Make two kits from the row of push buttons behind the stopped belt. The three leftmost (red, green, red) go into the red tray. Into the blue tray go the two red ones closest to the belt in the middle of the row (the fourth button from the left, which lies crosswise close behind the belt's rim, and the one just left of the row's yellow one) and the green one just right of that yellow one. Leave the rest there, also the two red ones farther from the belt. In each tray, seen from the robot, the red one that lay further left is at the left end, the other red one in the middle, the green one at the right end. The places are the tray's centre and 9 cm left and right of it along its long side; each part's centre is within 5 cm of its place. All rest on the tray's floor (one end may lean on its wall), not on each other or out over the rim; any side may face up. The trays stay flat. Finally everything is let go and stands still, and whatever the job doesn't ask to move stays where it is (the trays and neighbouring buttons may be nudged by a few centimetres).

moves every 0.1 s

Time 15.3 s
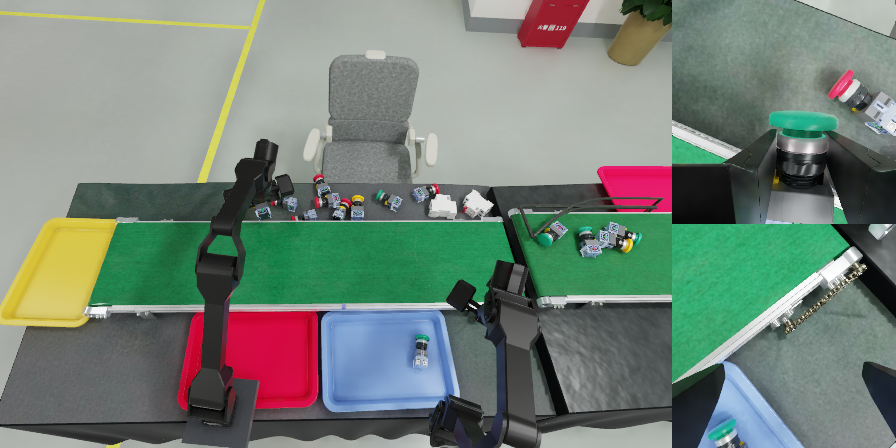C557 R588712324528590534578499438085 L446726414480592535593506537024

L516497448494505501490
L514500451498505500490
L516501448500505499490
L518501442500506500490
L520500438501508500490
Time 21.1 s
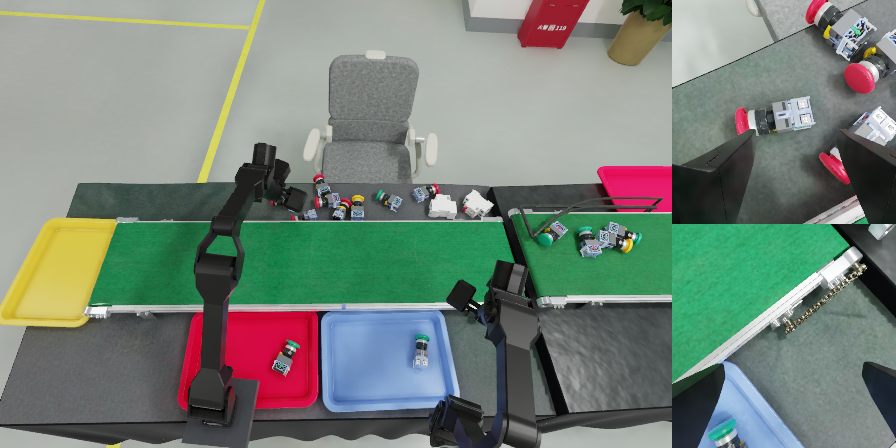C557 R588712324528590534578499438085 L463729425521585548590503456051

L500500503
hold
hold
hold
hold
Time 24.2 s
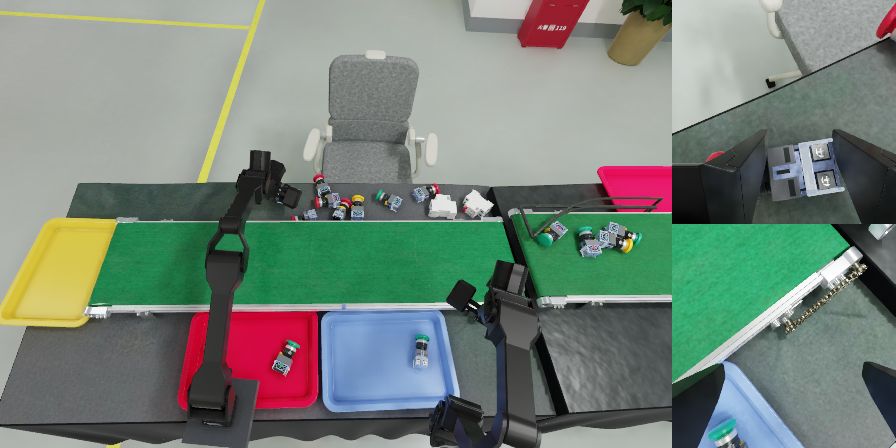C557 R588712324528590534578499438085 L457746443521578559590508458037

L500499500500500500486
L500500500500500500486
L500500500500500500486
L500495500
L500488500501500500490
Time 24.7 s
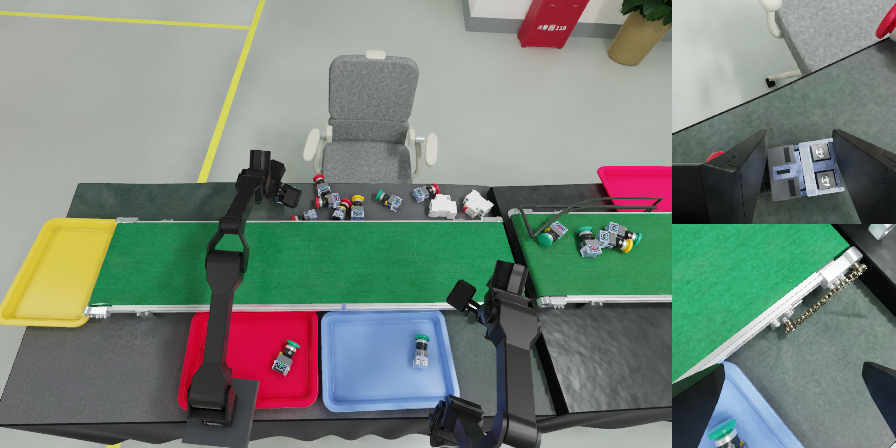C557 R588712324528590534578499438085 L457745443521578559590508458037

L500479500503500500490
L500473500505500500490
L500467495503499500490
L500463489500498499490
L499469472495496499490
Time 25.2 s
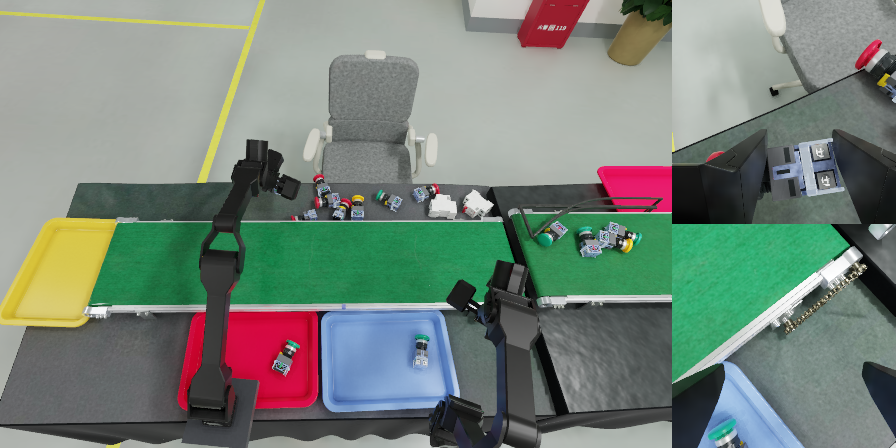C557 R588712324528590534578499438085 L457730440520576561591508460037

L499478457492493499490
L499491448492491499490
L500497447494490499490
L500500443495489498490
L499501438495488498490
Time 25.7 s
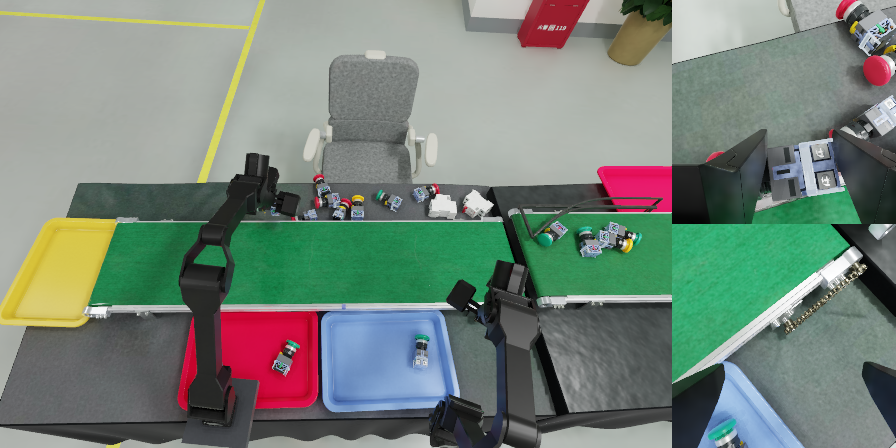C557 R588712324528590534578499438085 L456725414511583554597503475037

L499502435495487499490
L499502434495488500490
L499501434496489500490
L500502434496489500490
L499502434497490500490
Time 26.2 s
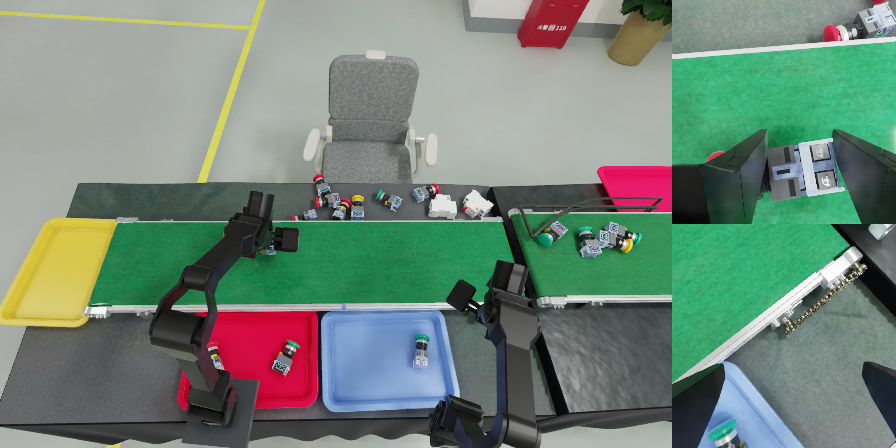C557 R588712324528590534578499438085 L455725380500587549600503495037

L499502434497491500490
L499502434498492501490
L499501434498493501490
L499501434499496502490
L499502433
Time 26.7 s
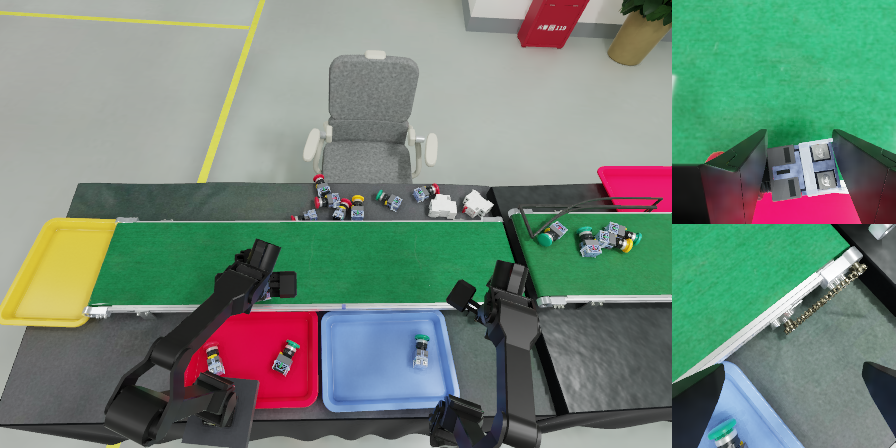C557 R588712324528590534578499438085 L453725347493588547600506505037

L500503434500502502490
L500503436500505502490
L500513446501509502490
L499522454501512501490
L500530471501509501490
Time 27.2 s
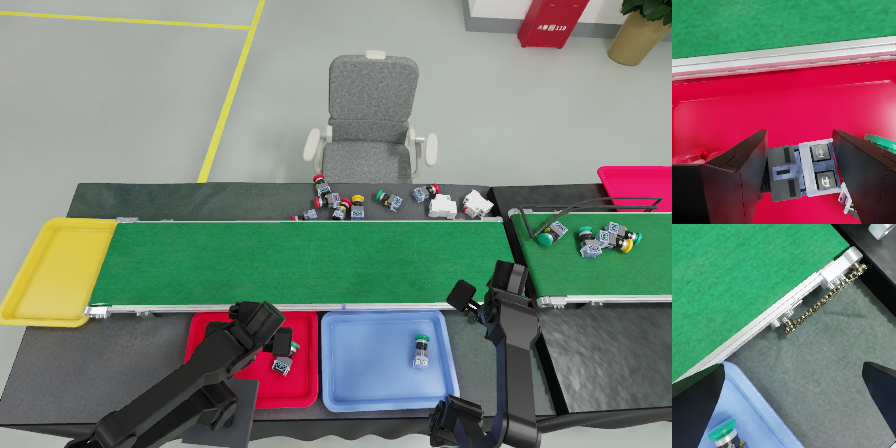C557 R588712324528590534578499438085 L452731319496587549599509492037

L500534484501506501490
L500531495
L500526499
L500519500
L500515500
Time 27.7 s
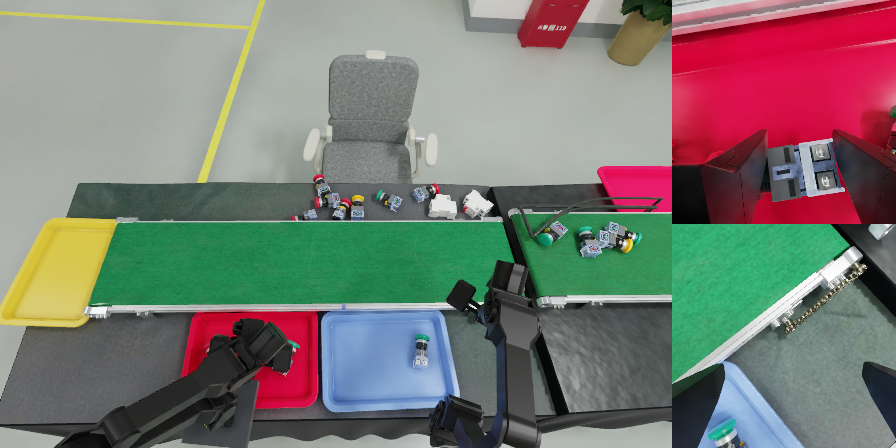C557 R588712324528590534578499438085 L451744317497587550599509489037

L500507500
L500502500
hold
hold
hold
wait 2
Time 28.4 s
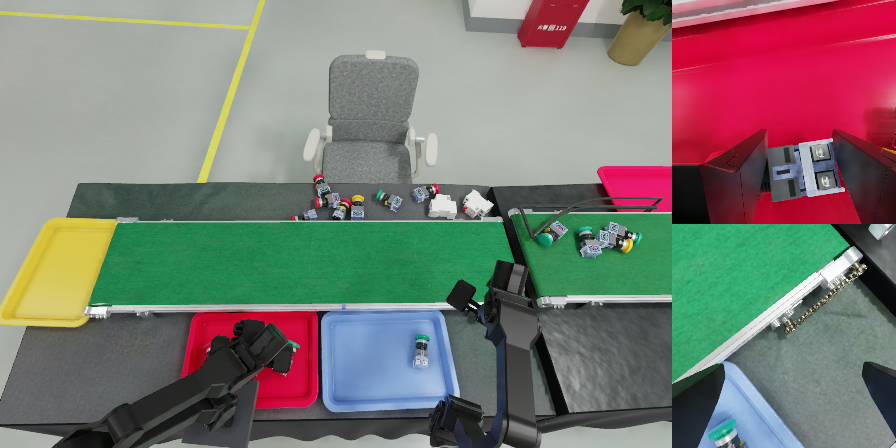C557 R588712324528590534578499438085 L451745317497587550599509489037

L500500500500499500522
L500500500500499500522
L500500500500500500517
hold
hold
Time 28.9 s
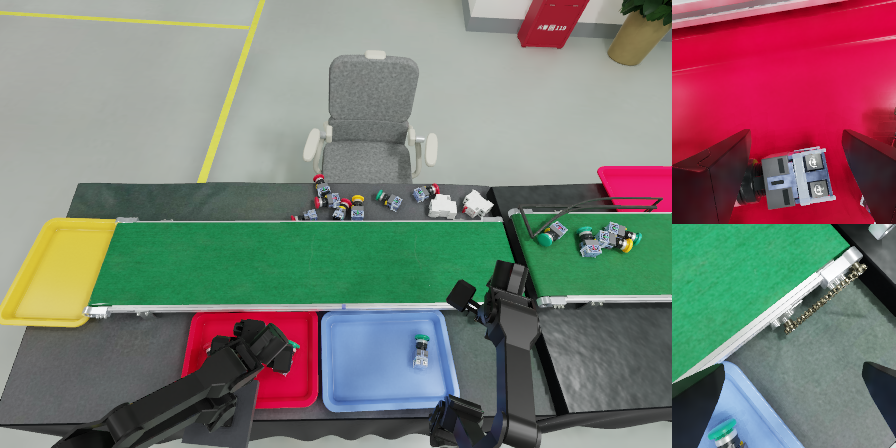C557 R588712324528590534578499438085 L452745317497587550599509489057

hold
hold
L500493500
L500484500
L501472505500498499500
L502466509500496499500
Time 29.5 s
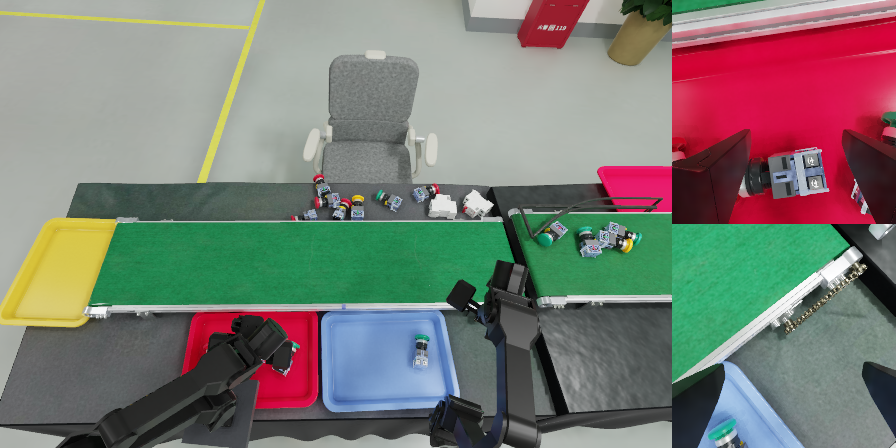C557 R588712324528590534578499438085 L452737318497587549599509491057

L507467527499492499500
L512472543499489499500
L515482557499489498500
L517491561498491498500
L517496563498493498500
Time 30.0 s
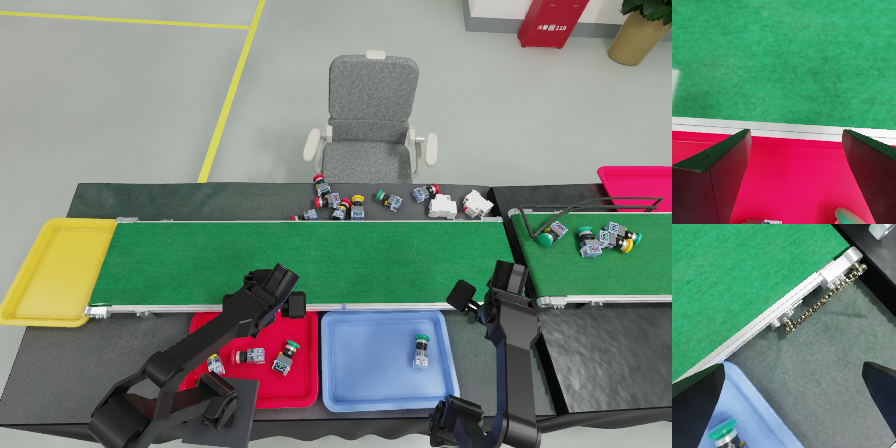C557 R588712324528590534578499438085 L459728342490589546599507508057

L517498563498495498500
L517498564498498498500
L518498564499499497500
L518498564499500497500
L517498564
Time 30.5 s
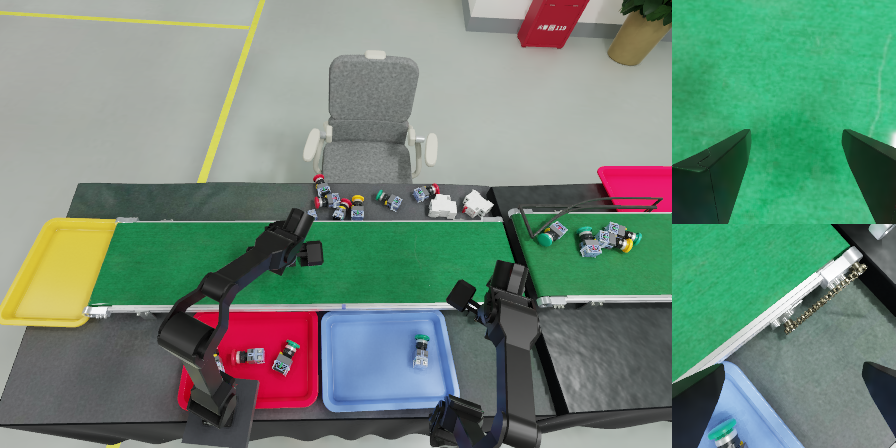C557 R588712324528590534578499438085 L469728374493590542599503512057

L517497563499501498500
L517497561499502497500
L516497557498502497500
L514497553499502498500
L512498545500502499500
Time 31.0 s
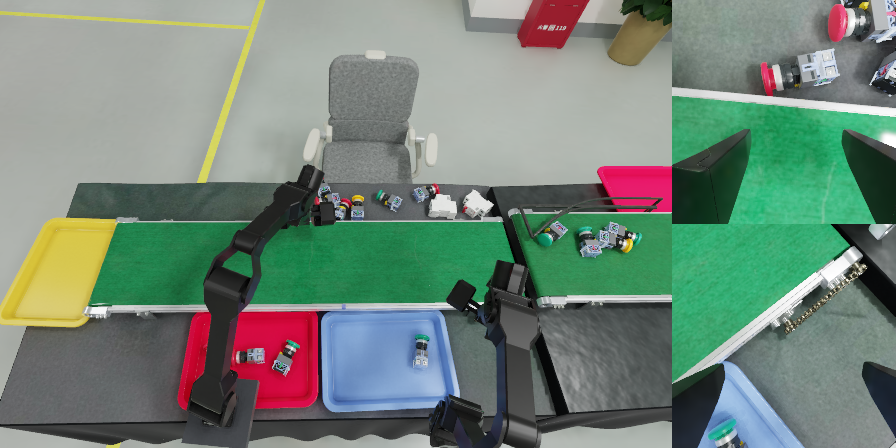C557 R588712324528590534578499438085 L478728402497591540600499509057

L511499540500502499500
L509499529
L506498521499501499500
L502500510
L501500503
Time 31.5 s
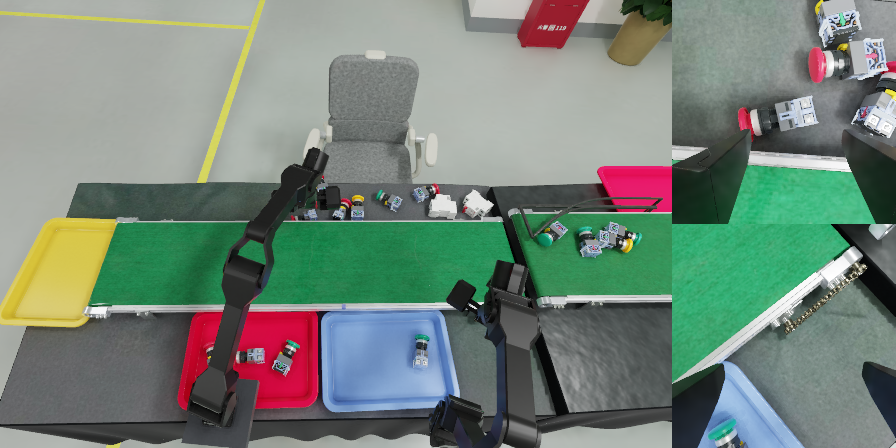C557 R588712324528590534578499438085 L481728413499592539600498508057

hold
hold
hold
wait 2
L500507504
L499514507500501500500
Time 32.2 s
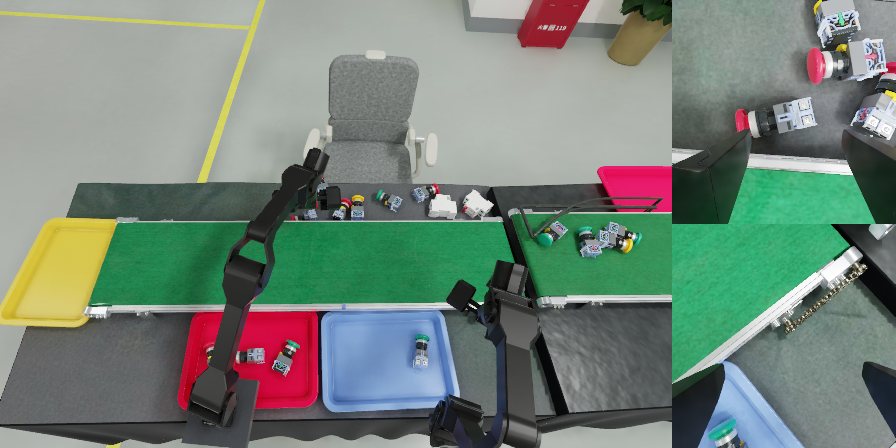C557 R588712324528590534578499438085 L482729414499592539600498507057

L499522511
L500527513
L500526512
L500523511
L500518509
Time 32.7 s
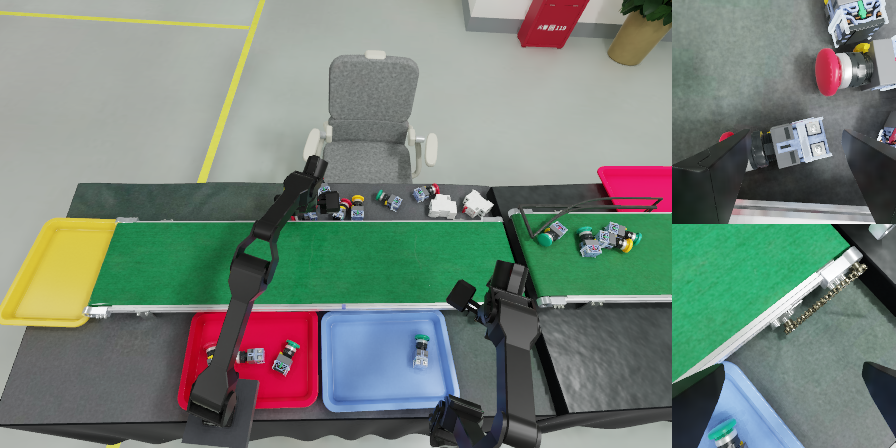C557 R588712324528590534578499438085 L481742419499592539600498507057

L500516508
L499512506
L500509504
L500504502
hold
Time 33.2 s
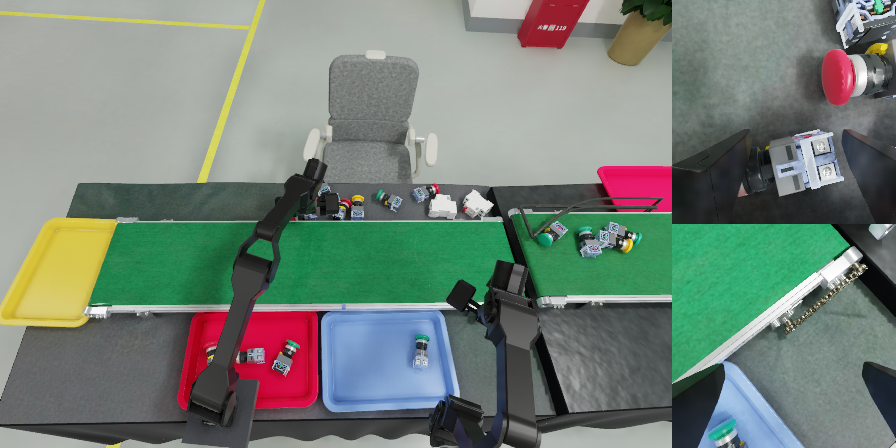C557 R588712324528590534578499438085 L481746421499592539600498507057

hold
hold
hold
L500500500501500500464
L500500500501500500464
L500501500500500500479
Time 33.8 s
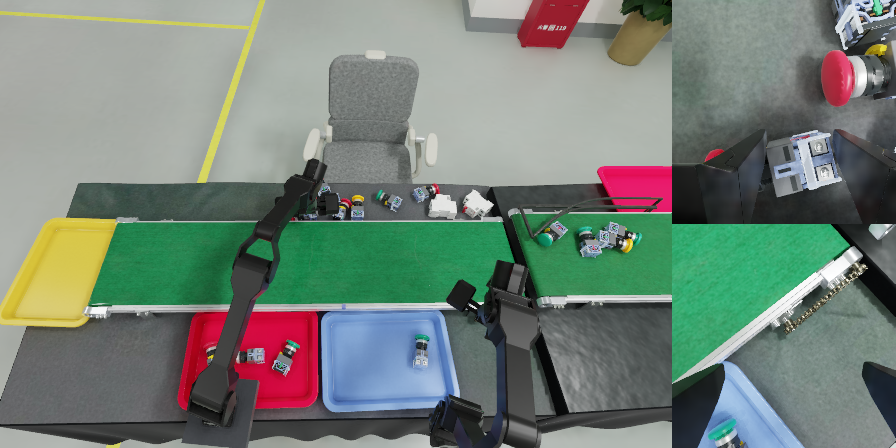C557 R588712324528590534578499438085 L481746421499592540600498507038

L500501500500500500484
L501500500500500500484
L500501499500500500484
L500496503502500500490
L500493505503500499490
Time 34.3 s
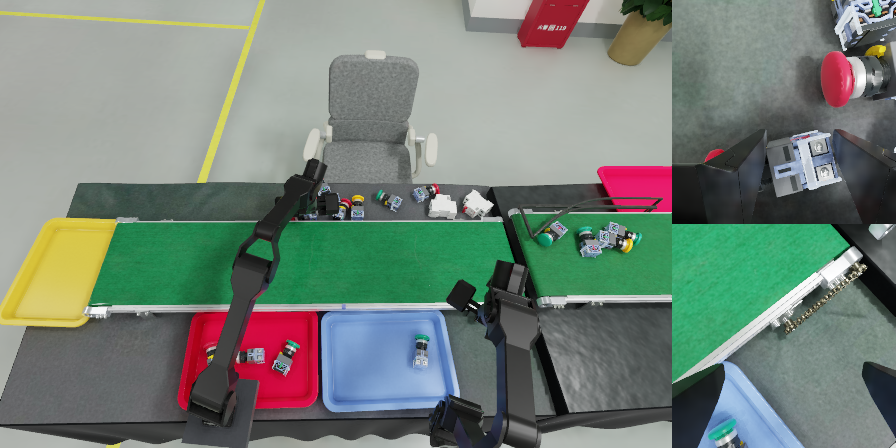C557 R588712324528590534578499438085 L481746422500591541600498506038

L500486505504500499490
L500480503505500499490
L501473501504500499490
L500469500504500499490
L502464493502501499490
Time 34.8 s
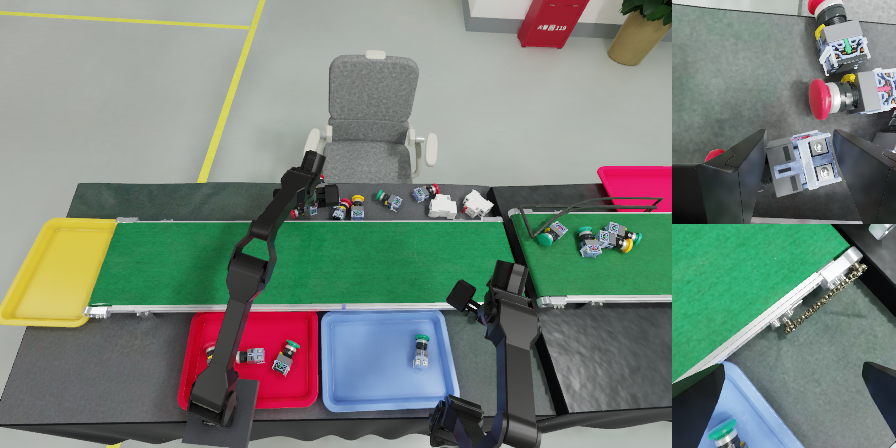C557 R588712324528590534578499438085 L481734423502589546600495506038

L504462487501503499490
L510472470496507502490
L515481457492509503490
L518492447493512503490
L518497445497513502490
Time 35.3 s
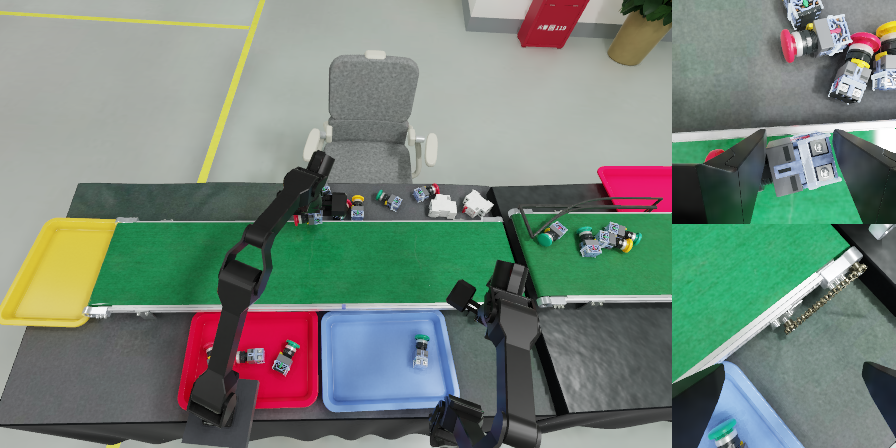C557 R588712324528590534578499438085 L487723404505592539600498492038

L520501442499515501490
L522501439500517500490
L524500436500519500490
L523500436500519500490
L523500435500520500490
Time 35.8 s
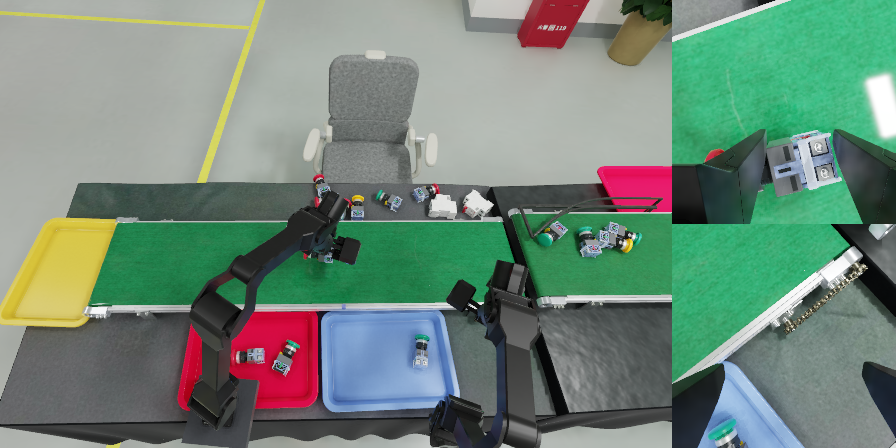C557 R588712324528590534578499438085 L497723372516592535592498462038

L523501435500521500490
L523500435501522500490
L523500435501523500490
L523500435501524500490
L523500435500525500490
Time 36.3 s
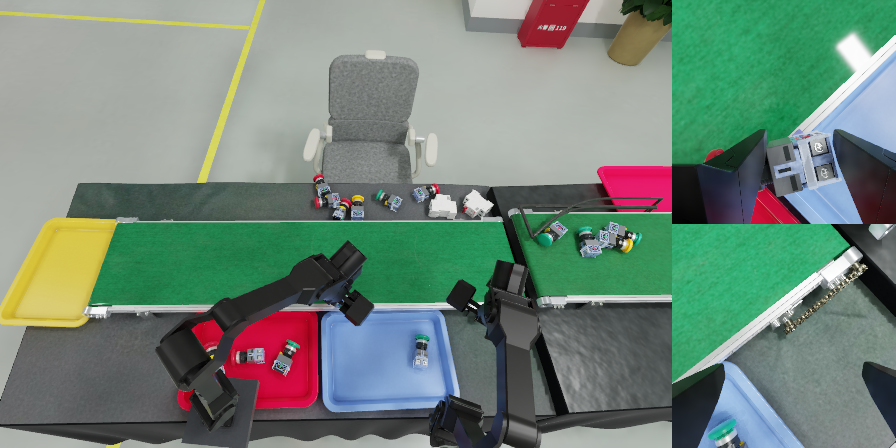C557 R588712324528590534578499438085 L507723339529592526570498428038

L522501436500526500490
L522503436501527500490
L519515445501523500490
L516527455500519500490
L510535474500511499490
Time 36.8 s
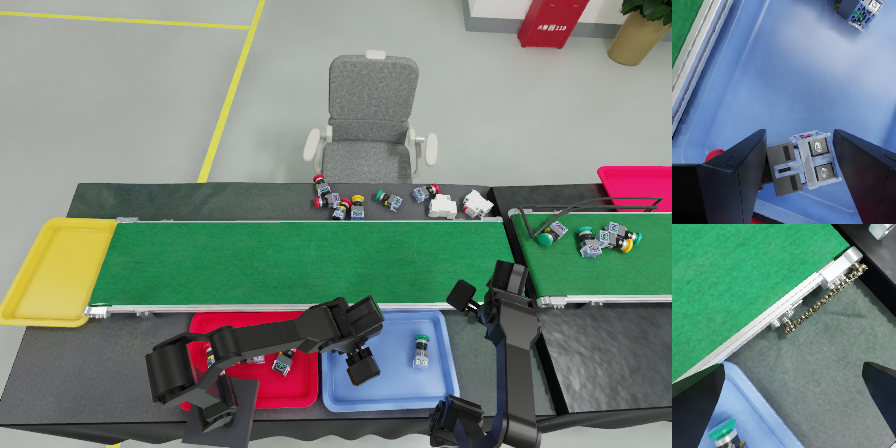C557 R588712324528590534578499438085 L515730311537592513537498407038

L505538488500506499490
L502534497
L501528499
L500520500
L501514501
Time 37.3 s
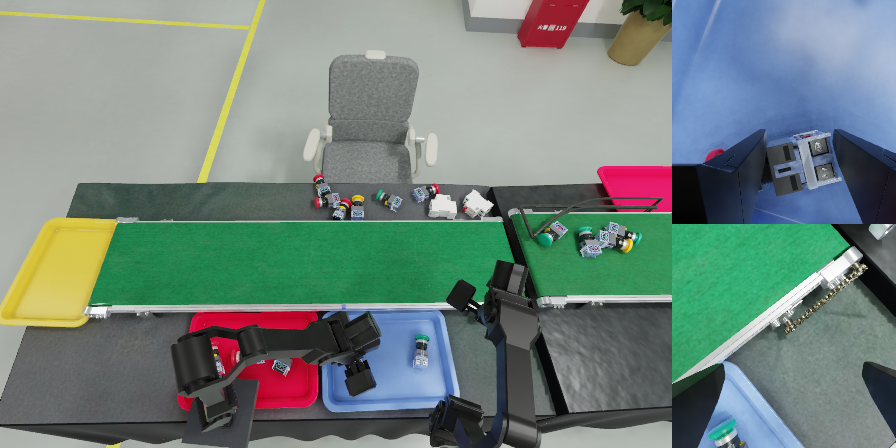C557 R588712324528590534578499438085 L516745309538592512534498406038

L501507501
L500502500
hold
hold
L499501500500500501522
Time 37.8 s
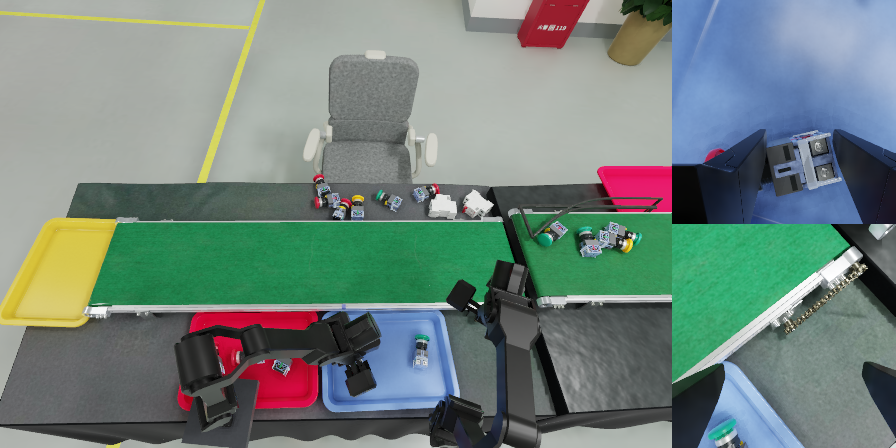C557 R588712324528590534578499438085 L516745310538592512534498406039

L499501500500500501522
L499501500500500500517
hold
hold
hold
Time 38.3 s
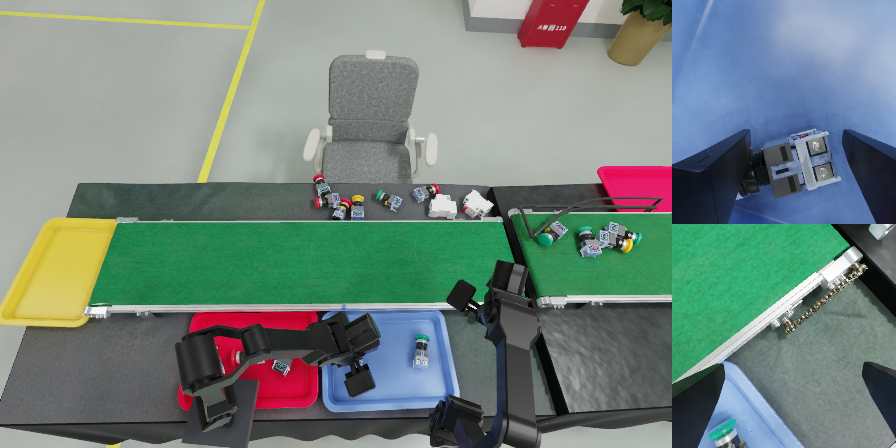C557 R588712324528590534578499438085 L515746309538592511534498406058

hold
L501491500
L501484500
L499473506500498500500
L498466510500496500500
L494468530499489499500
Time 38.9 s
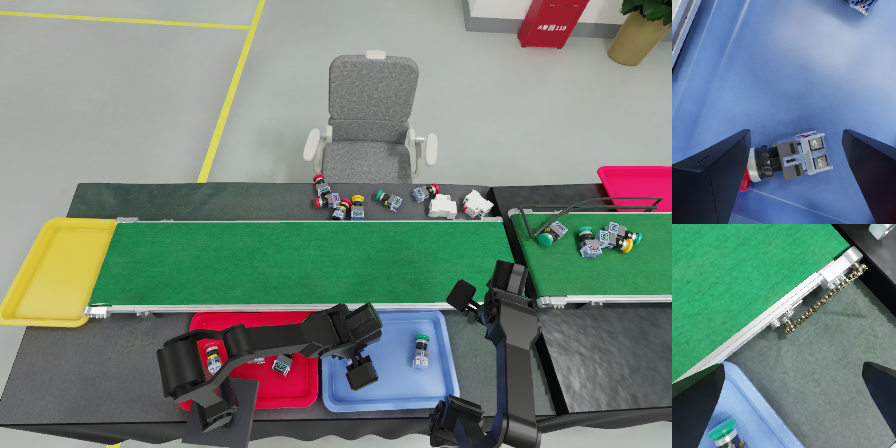C557 R588712324528590534578499438085 L515735313538592513538497407058

L490474547499483498500
L487485561498479496500
L488494563498478495500
L487500566498478494500
L488500566498479494500
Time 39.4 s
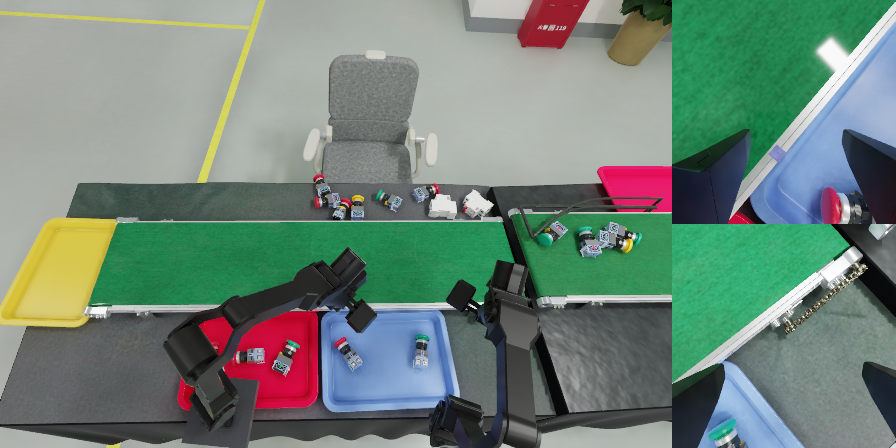C557 R588712324528590534578499438085 L511730343537590524568491427058

L487501565498481494500
L488500566499482494500
L488500566499484494500
L488499566499485494500
L487500565499486494500
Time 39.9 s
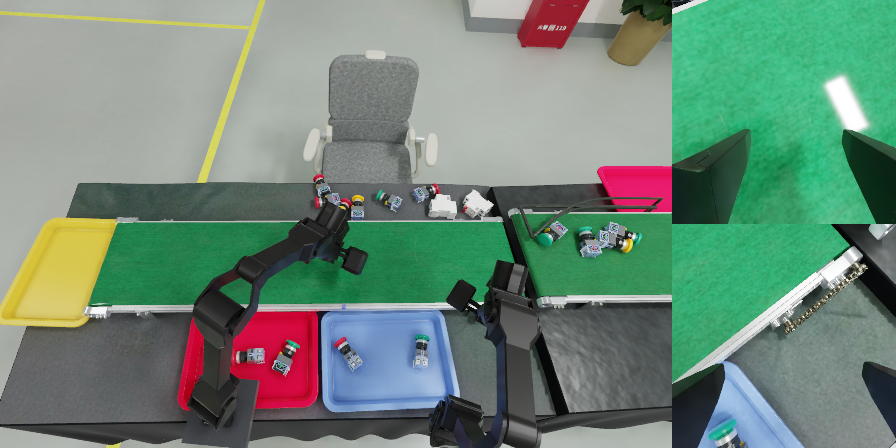C557 R588712324528590534578499438085 L506730377538587533585482450058

L487501565499486494500
L488500564500488494500
L488500563500489494500
L490500553500491495500
L491501545500493496500
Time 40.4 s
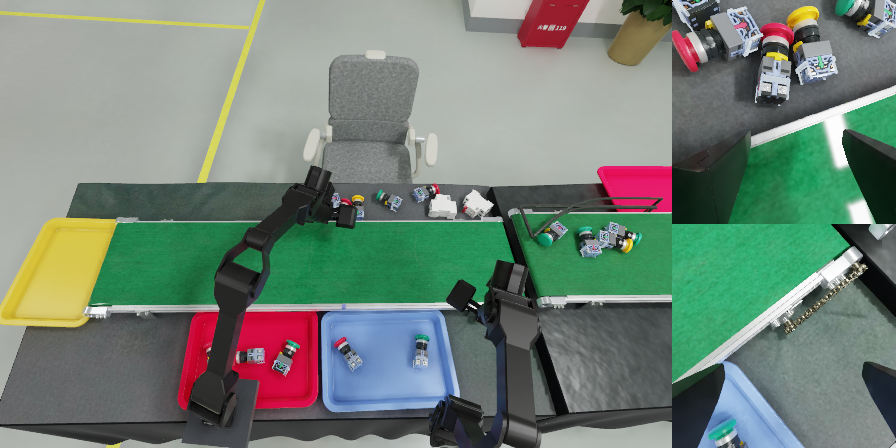C557 R588712324528590534578499438085 L501731407538583540591473468058

L494500532500495498500
L496499522500497498500
L498500510
L500501503
hold
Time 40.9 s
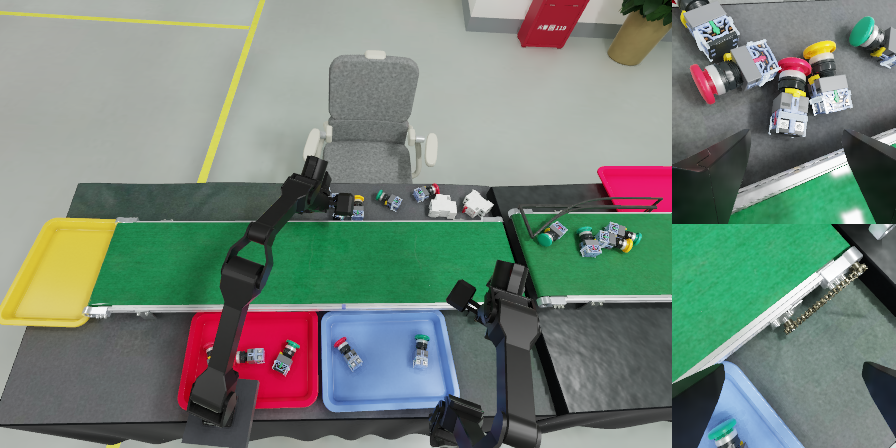C557 R588712324528590534578499438085 L500732415539583541591471471058

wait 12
L501505503500501500494
L503510506500501501493
L507515510501502501500
L509519512
L510519512
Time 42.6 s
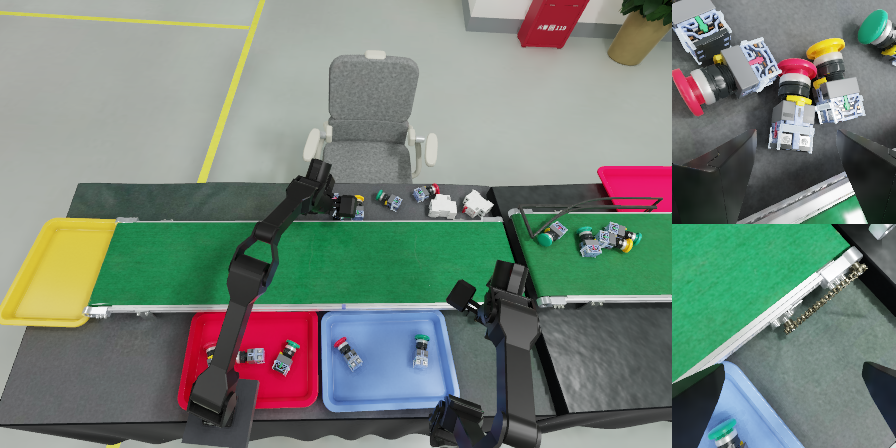C557 R588712324528590534578499438085 L503739418539583540591472470050

L509519511
L508516510
L507515509
L506511507
L505509506
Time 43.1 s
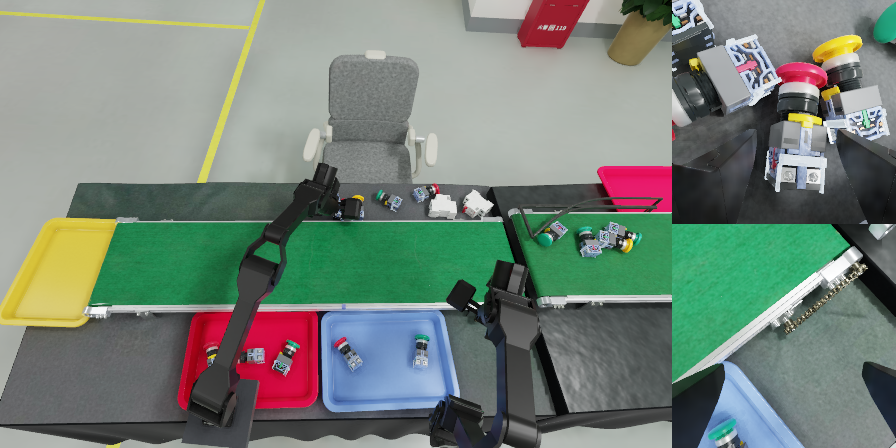C557 R588712324528590534578499438085 L507747422539583540591472469050

L504507505
L503506504
L502502502
hold
hold
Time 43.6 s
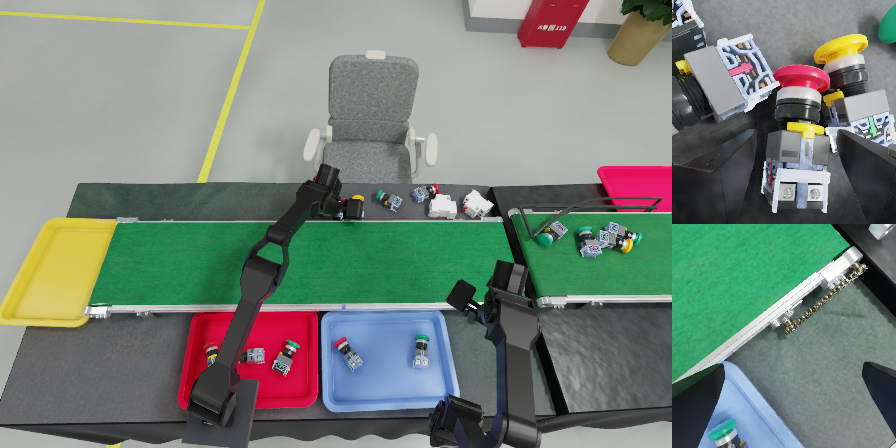C557 R588712324528590534578499438085 L508749423539583540591472469050

hold
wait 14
L501500500500501499460
L500500500500501499460
L500500500500500500476
L500502499500500500483
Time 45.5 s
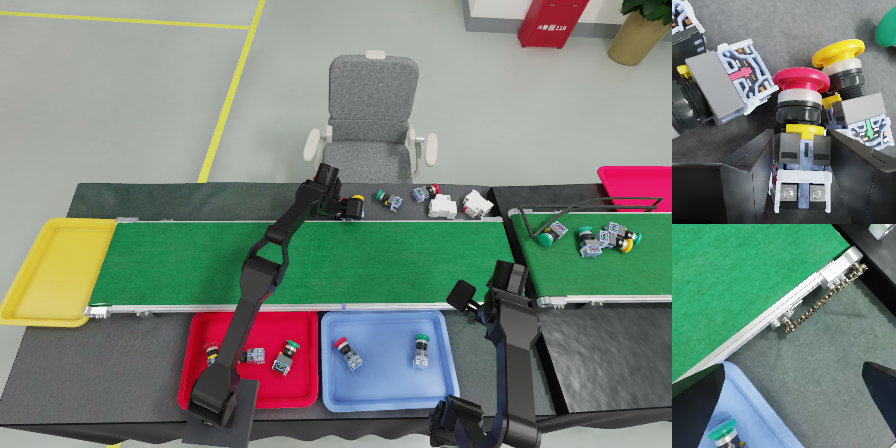C557 R588712324528590534578499438085 L508748423540582541591471469028

L499501499500500500484
L499502499500500500484
L500495499
L500490499
L501479500503500499490
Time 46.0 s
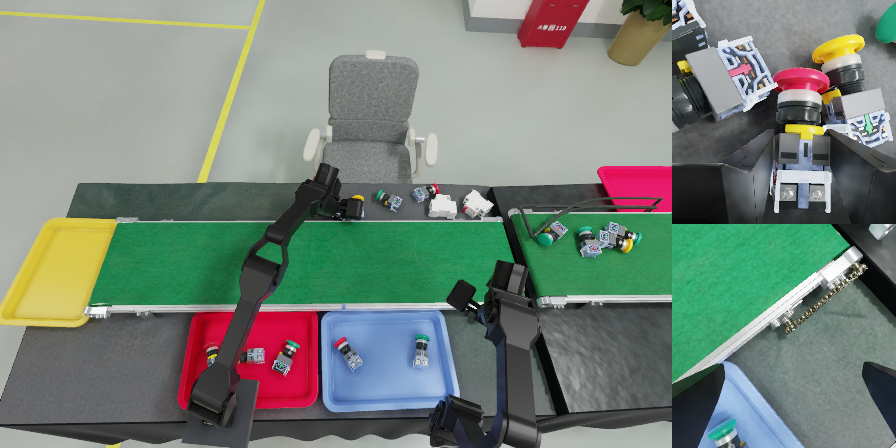C557 R588712324528590534578499438085 L507747422539583540591472469028

L500471501505500498490
L500460499505501498490
L500456496503501499490
L506460477500504502490
L511467459497508504490
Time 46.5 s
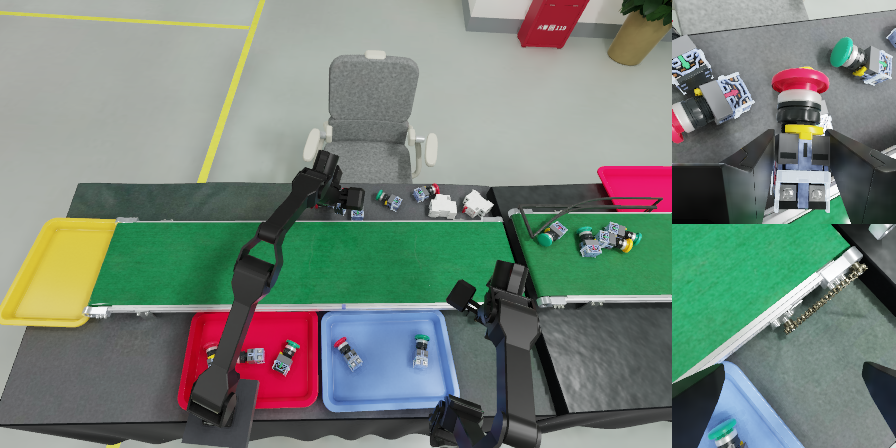C557 R588712324528590534578499438085 L508729417541581541590473465027

L515482446499511504490
L515491443501512503490
L515498440503514503490
L516498437503515503490
L518499434503516503490
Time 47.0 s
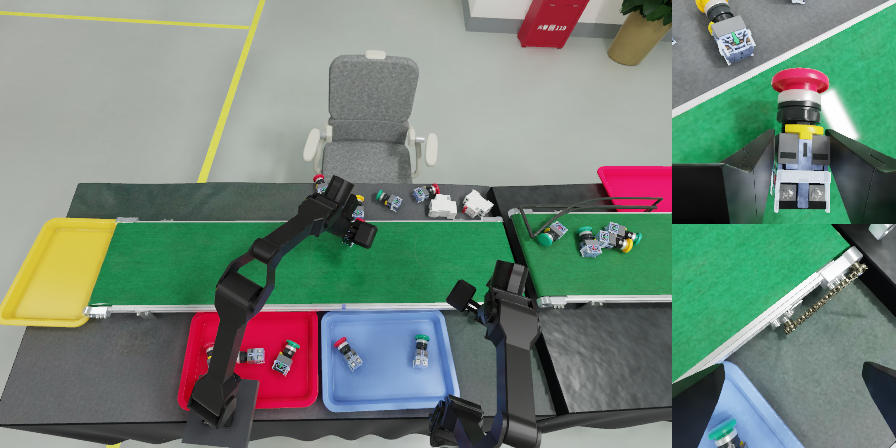C557 R588712324528590534578499438085 L515726387544584532580479444027

L518499434504517503490
L517499435504518503490
L517499435504519502490
L517498435504519502490
L517499434504520502490
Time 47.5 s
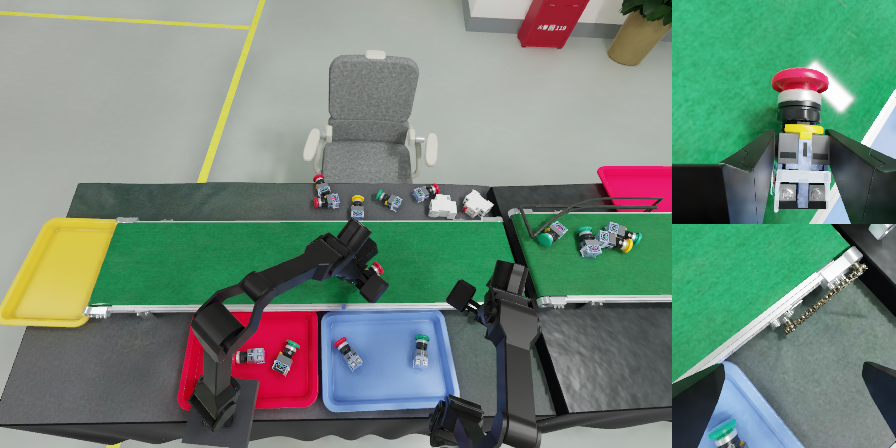C557 R588712324528590534578499438085 L523725353549584521559486420027

L517499434504521502490
L516499434504522501490
L517501435505523501490
L517503436505523501490
L514516446504520501490
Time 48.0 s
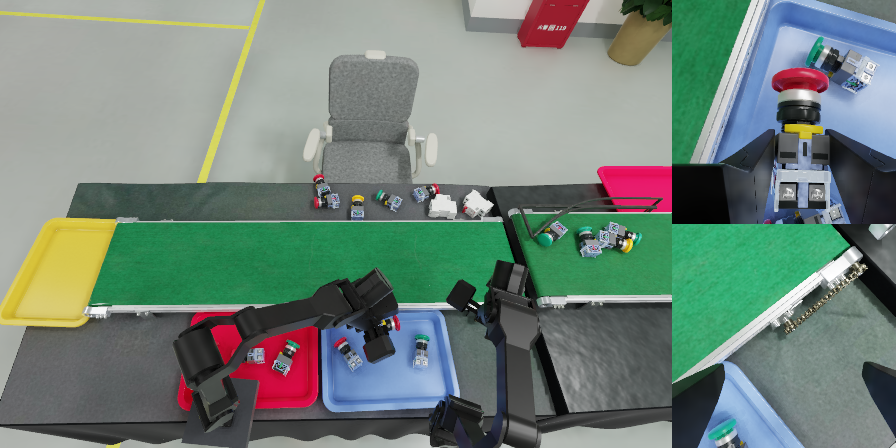C557 R588712324528590534578499438085 L529727320552585506524493403027

L511526457503516500490
L507535476502509500490
L504536489501504500490
L502532498
L501526499
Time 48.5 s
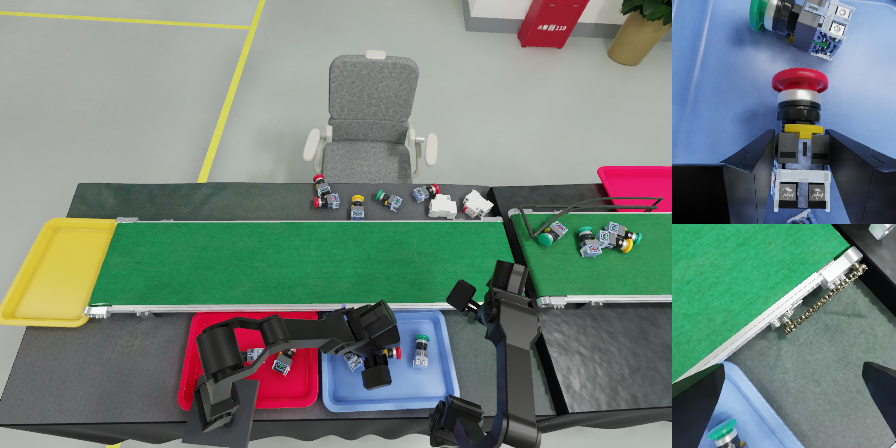C557 R588712324528590534578499438085 L531743311552585502513495401027

L500519500
L500513500
L501505501
hold
hold
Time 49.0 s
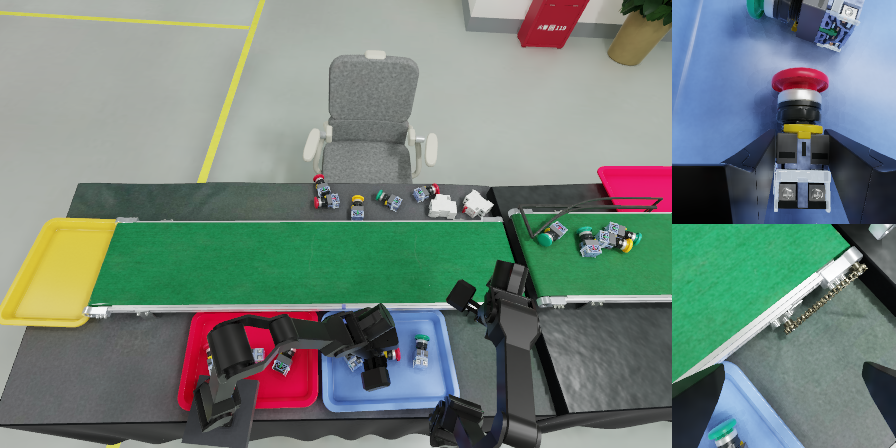C557 R588712324528590534578499438085 L532747311553585502513495401026

hold
L500501500500501500522
L500501500500501500522
L499501499500500500516
hold
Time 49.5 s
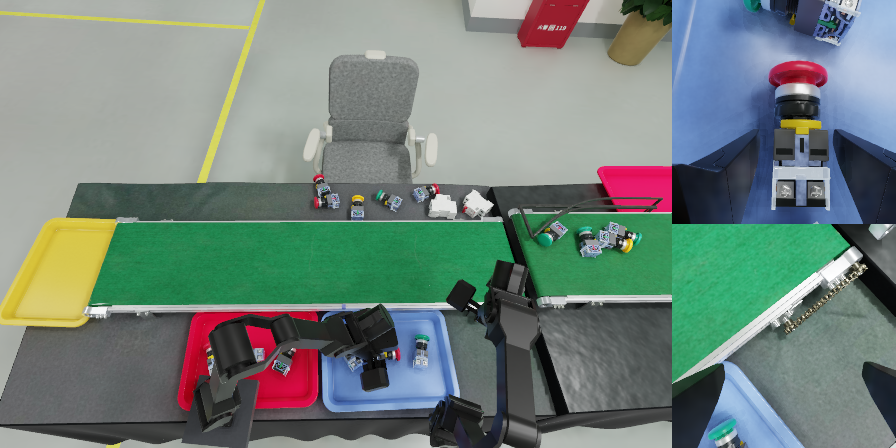C557 R588712324528590534578499438085 L531748311552585502512495401046

hold
hold
hold
L500492500
L500485500
L499474500
